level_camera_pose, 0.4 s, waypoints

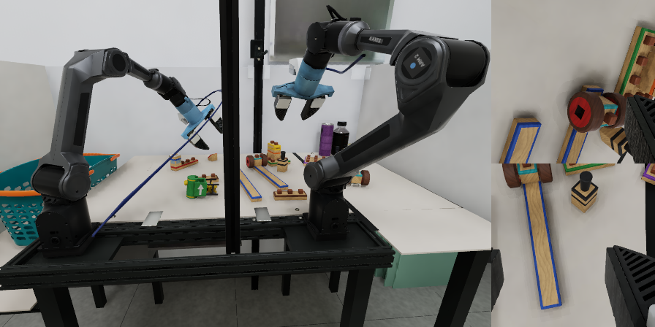R 141 82 722, -12 74 66, 99 0 17, 58. L -124 195 918, 52 78 34, 58 -62 52, 79. Camera 318, 0 31 95, 100 0 0
R535520430488574566599500517058 L469549479552578534558438552079

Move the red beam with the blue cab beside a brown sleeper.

R535520430488574566599500517060 L451550478539586535587454516080
